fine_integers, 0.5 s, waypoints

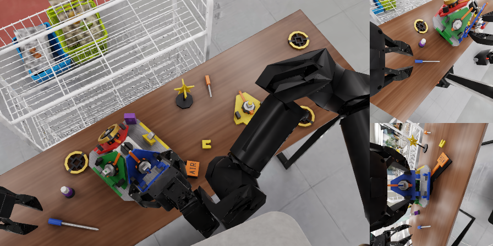R 407 17 151, 69 15 -70, -27 96 -6, 90. L 448 313 99, -30 -36 -88, -76 65 0, 36. Camera 152 51 1089, 31 -18 -93, -51 -86 0
40716,1654,15103,-3537,23248,611,8984,44847,31250,9921,11253,-24408,2831,3586

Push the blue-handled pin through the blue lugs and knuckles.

40668,1618,15021,-3396,23268,680,7366,43938,29958,7727,11262,-24404,2836,3600
